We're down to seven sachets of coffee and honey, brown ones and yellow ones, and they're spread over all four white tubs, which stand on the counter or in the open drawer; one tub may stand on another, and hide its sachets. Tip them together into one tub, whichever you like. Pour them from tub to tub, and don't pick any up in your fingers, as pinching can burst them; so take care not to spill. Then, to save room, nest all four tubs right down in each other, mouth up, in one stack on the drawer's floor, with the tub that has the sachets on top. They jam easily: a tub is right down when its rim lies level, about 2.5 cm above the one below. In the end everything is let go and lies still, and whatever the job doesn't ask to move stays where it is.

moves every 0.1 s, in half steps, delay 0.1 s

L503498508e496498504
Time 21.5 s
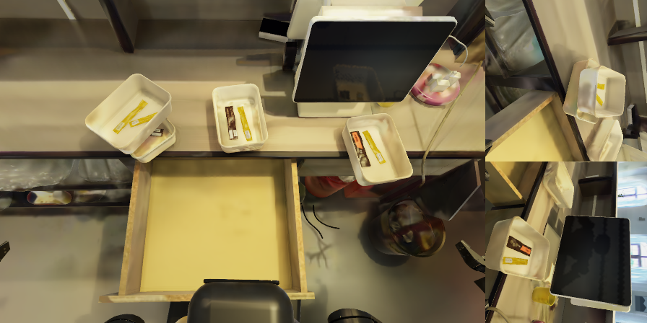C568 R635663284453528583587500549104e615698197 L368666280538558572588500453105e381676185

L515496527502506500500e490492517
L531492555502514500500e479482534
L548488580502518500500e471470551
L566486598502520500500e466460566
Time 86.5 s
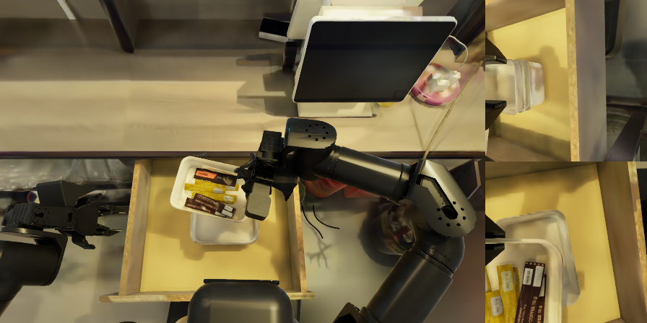C568 R513697303485596477402488518004e596633280 L424693286546588509500490599039e372659202

R533522467494476499497e510502495
R528518473496482498497e508502497
R522512480496486498497e506502497
R513508487496492498497e504502498
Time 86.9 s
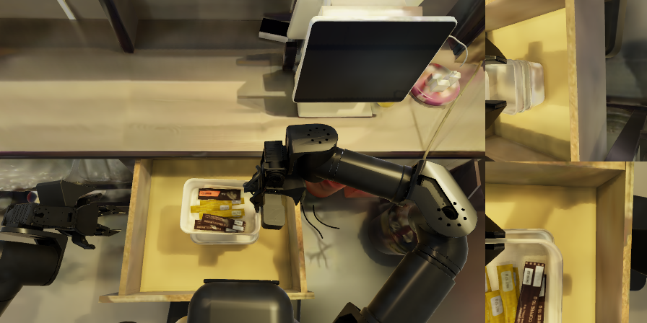C568 R518700297490596472401489501004e598634280 L424693286546588509500490599039e372659202

R505504493e502502500
R504502496
R502502498
hold
hold
R502502496
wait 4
R500512500
R500524500
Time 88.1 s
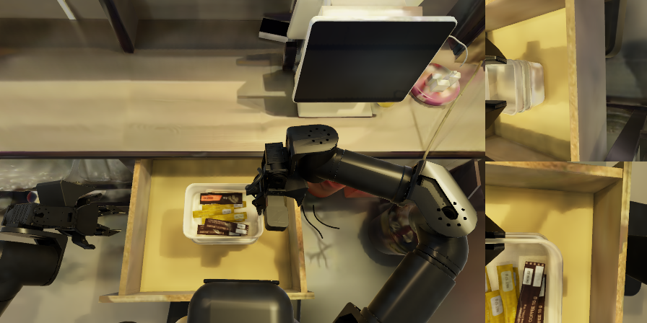C568 R520701296491595471401490499004e598634280 L424693286546588509500490599039e372659202

R500532500
R500532498
R500530498
R498530500
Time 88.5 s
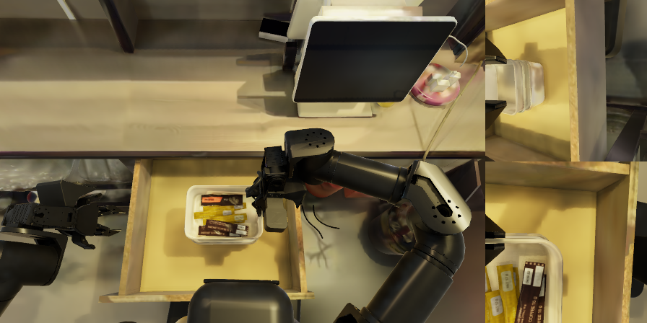C568 R520707296491595471401490499004e598637280 L424693286546588509500490599039e372659202

R498530500
R500530500
R500530500
R498530500
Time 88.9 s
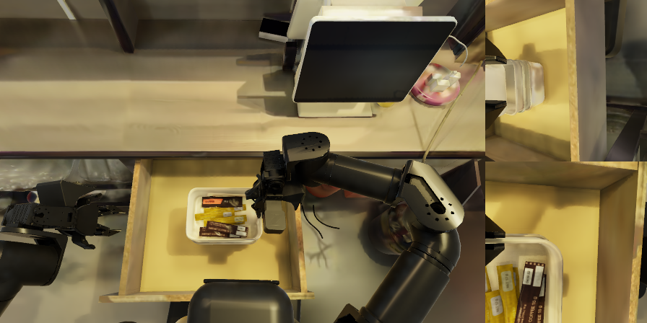C568 R520713296491595471401490499004e597639281 L424693286546588509500490599039e372659202

R498530498
R500530498
R500530500
R498526502
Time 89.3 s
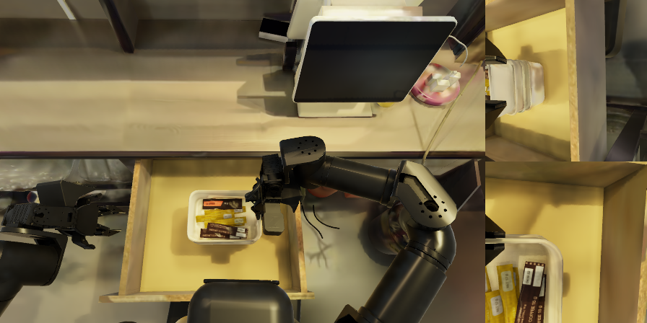C568 R520719295491595471401490499004e597642282 L424693286546588509500490599039e372659202

R498526500
R498528500
R500530500
R500524500
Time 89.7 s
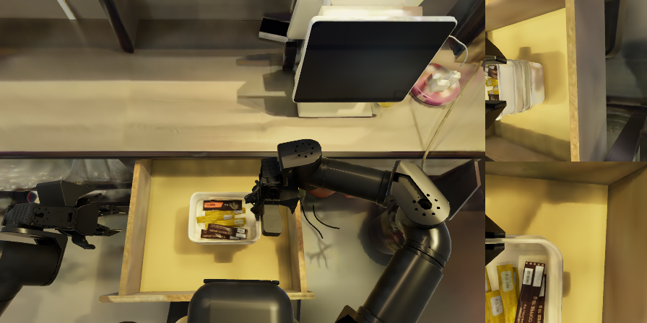C568 R520724295491595471401490499004e596644283 L424693286546588509500490599039e372659202

R500522500
R498524500
R498522500
R500516500
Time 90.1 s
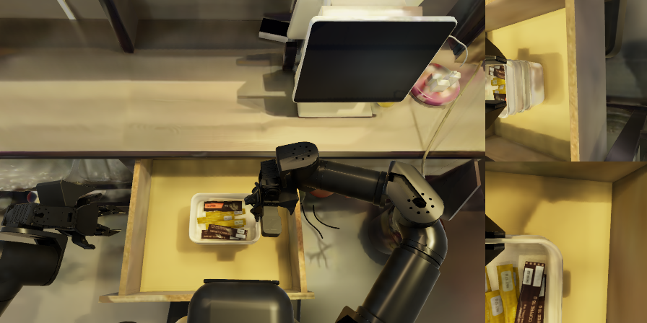C568 R520729295490595471401490499004e595647283 L424693286546588509500490599039e372659202

R500510500
hold
R500502500500498500537
R500502500500498500537
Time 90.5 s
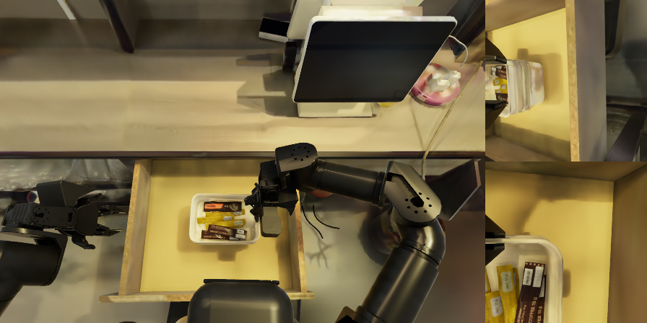C568 R520730295490595471401490499007e595647283 L424693286546588509500490599039e372659202

R500502502502500498528
R500500500500500498510
hold
hold
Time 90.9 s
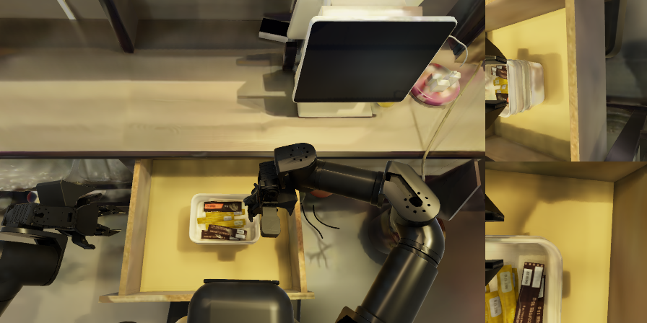C568 R520730295491595471400490499039e595647284 L424693286546588509500490599039e372659202

hold
hold
R500486500
R500474500
R515444507
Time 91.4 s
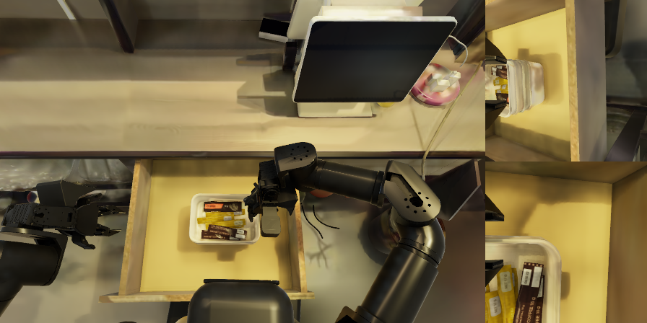C568 R520728295492595470400491498039e596645283 L424693286546588509500490599039e372659202

R529420511
R548410519
R560414522
R567418524
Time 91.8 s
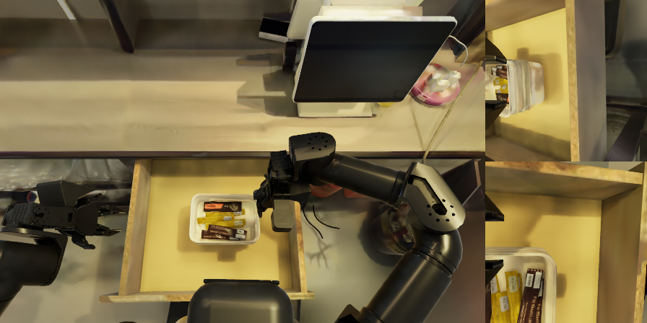C568 R527714297492595469400491498039e601640279 L424693286546588509500490599039e372659202

R565420524
R546442518
R527464513
R513484505
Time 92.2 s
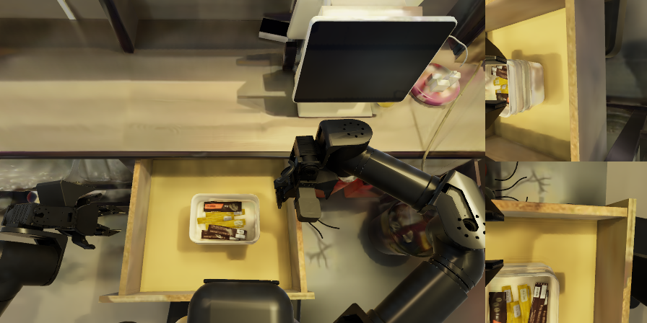C568 R539700300492595470400491498039e607636273 L424693286546588509500490599039e372659202

R502494504
hold
hold
hold
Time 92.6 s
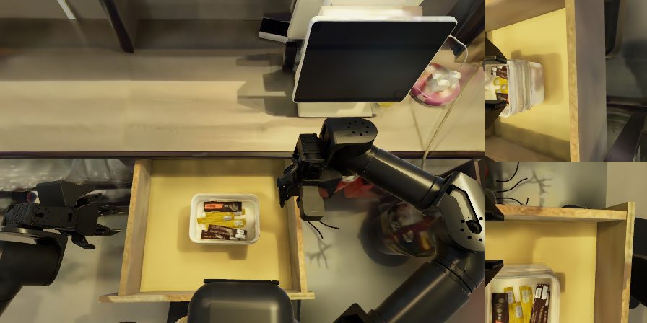C568 R540699301492595470400491499039e608636273 L424693286546588509500490599039e372659202

hold
hold
hold
hold
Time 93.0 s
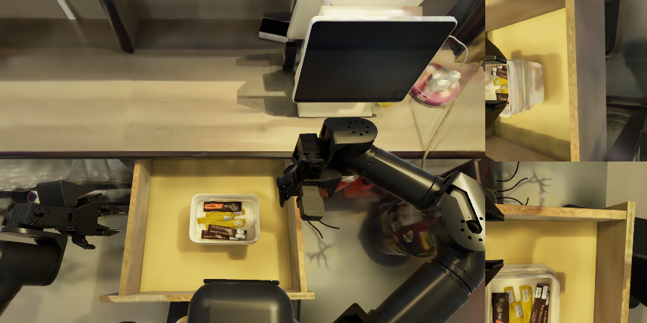C568 R540699301492595470400491499039e608636273 L424693286546588509500490599039e372659202

hold
hold
hold
hold
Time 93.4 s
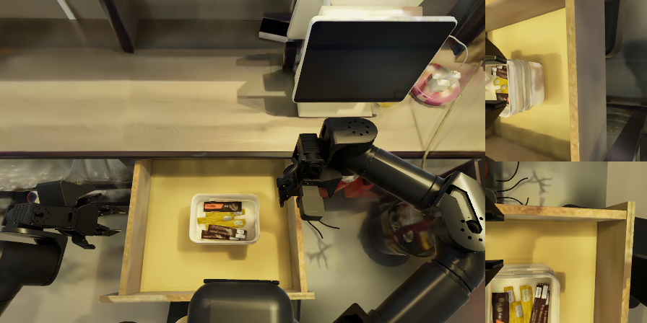C568 R540699301491595470400491499039e608636273 L424693286546588509500490599039e372659202

hold
hold
hold
hold
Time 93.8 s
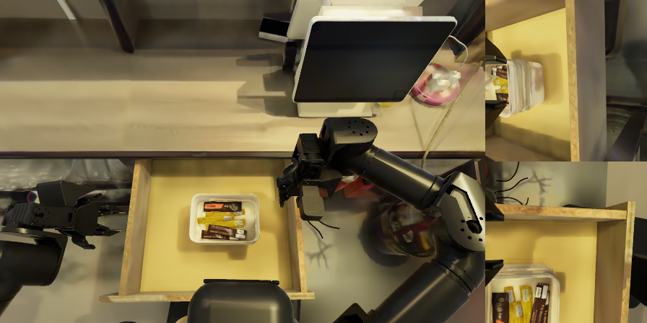C568 R540699301491595470400491499039e608636273 L424693286546588509500490599039e372659202

done
